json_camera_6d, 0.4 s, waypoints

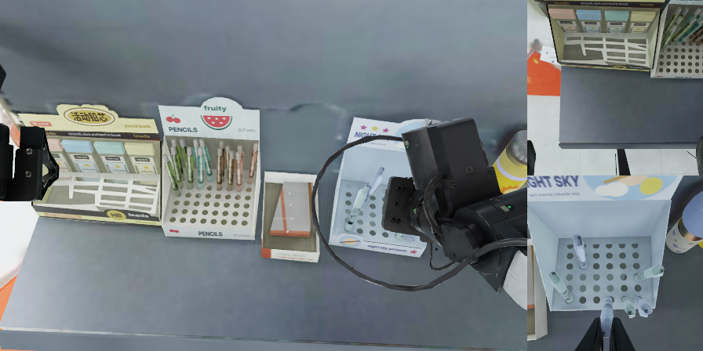R 202 35 617, 7 -6 100, 99 15 -6, 8. L -271 -5 466, 2 9 100, 100 0 -2, 98. Camera 706, 0 -56 -83
{"right": {"position": [0.202, 0.035, 0.617], "rotation": [0.148, -0.986, -0.073, 0.987, 0.153, -0.057], "gripper": 0.008}, "left": {"position": [-0.271, -0.005, 0.466], "rotation": [-0.003, -0.996, 0.087, 1.000, -0.004, -0.017], "gripper": 0.098}}

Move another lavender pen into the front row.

{"right": {"position": [0.204, 0.037, 0.621], "rotation": [0.145, -0.988, -0.057, 0.986, 0.149, -0.070], "gripper": 0.000}, "left": {"position": [-0.271, -0.005, 0.465], "rotation": [-0.003, -0.996, 0.086, 1.000, -0.004, -0.018], "gripper": 0.098}}
